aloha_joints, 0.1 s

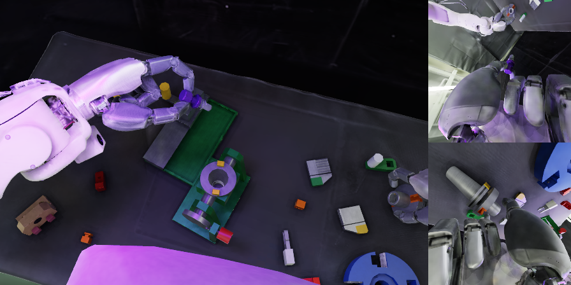R joints 74 -69 -3 83 -113 7 12, 464 -330 52, 0 13 -99, -99 -14 -1, 50, tips -50 -63 202, -46 -122 202, -21 -75 99, -2 -79 92, 15 -87 82. L joints 38 -68 51 119 -67 0 -9, 445 108 326, 14 -88 -46, 99 12 8, 15, tips -42 86 194, -42 110 196, -20 75 102, 0 77 96, 19 83 84. Camera 187 3 796, 38 9 -92, 24 -97 0
[0.663, -1.194, 0.890, 2.070, -1.165, 0.001, -0.150, 0.16, -0.042, 0.086, 0.194, -0.042, 0.110, 0.196, -0.020, 0.075, 0.102, 0.000, 0.077, 0.096, 0.019, 0.083, 0.084, 1.299, -1.207, -0.060, 1.452, -1.970, 0.115, 0.213, 0.53, -0.050, -0.063, 0.202, -0.046, -0.122, 0.202, -0.021, -0.075, 0.099, -0.002, -0.079, 0.092, 0.015, -0.087, 0.082]

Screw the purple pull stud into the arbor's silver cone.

[0.663, -1.194, 0.890, 2.070, -1.165, 0.001, -0.150, 0.00, -0.042, 0.085, 0.194, -0.042, 0.109, 0.196, -0.020, 0.075, 0.102, 0.000, 0.077, 0.095, 0.019, 0.083, 0.084, 1.293, -1.201, -0.063, 1.444, -1.971, 0.107, 0.209, 0.54, -0.049, -0.064, 0.202, -0.046, -0.122, 0.202, -0.021, -0.075, 0.099, -0.002, -0.079, 0.093, 0.015, -0.087, 0.082]
